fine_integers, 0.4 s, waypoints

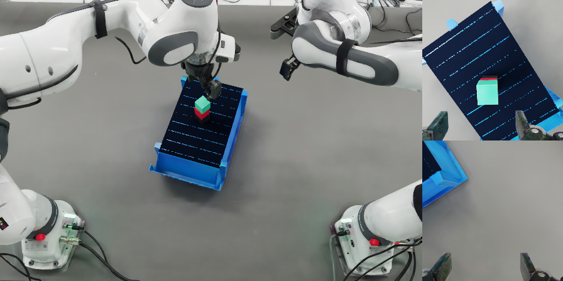R 437 -269 292, 0 -1 -100, 69 -72 0, 76. L 338 26 336, 1 1 -100, -74 -68 -2, 76. Camera -188 -18 1174, 40 1 -92, 2 -100 0
43692,-26884,29176,29091,11723,-50,7590,33753,2627,33564,-28618,12585,-107,7598

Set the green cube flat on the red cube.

43688,-26890,29186,29086,11723,-59,7570,33850,2448,33296,-28727,12594,21,7620
